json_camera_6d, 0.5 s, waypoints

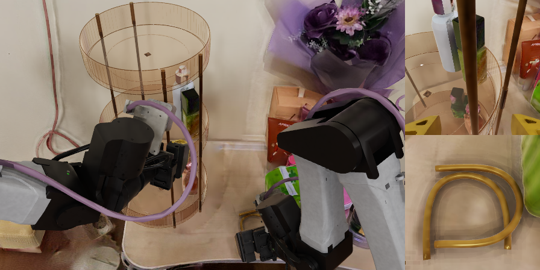R 138 214 892, -17 7 98, 96 -22 18, 94. L -63 11 711, 35 -37 86, 93 27 -26, 47. Camera 806, 0 -72 -69
{"right": {"position": [0.138, 0.214, 0.892], "rotation": [-0.225, -0.974, 0.031, 0.959, -0.216, 0.182], "gripper": 0.094}, "left": {"position": [-0.063, 0.011, 0.711], "rotation": [0.140, -0.886, -0.441, 0.926, 0.275, -0.258], "gripper": 0.047}}

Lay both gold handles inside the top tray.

{"right": {"position": [0.130, 0.221, 0.915], "rotation": [-0.216, -0.976, -0.010, 0.955, -0.213, 0.206], "gripper": 0.094}, "left": {"position": [-0.089, 0.024, 0.637], "rotation": [0.110, -0.865, -0.489, 0.931, 0.262, -0.255], "gripper": 0.048}}
